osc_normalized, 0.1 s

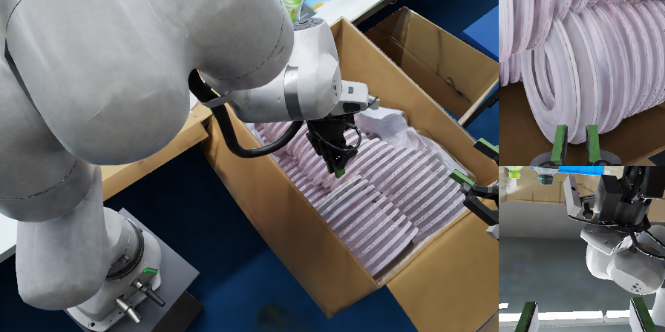R 504 -124 257, 9 100 0, -99 9 -14, 71. L 432 61 84, -11 -47 -87, -21 -85 49, 19. Camera 35 -7 863, 33 26 -91, 62 -78 0

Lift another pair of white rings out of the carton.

[0.000, 0.000, 0.000, 0.000, 0.000, 0.000, -0.58, -0.004, -0.012, -0.025, 0.000, 0.000, 0.000, 0.58]
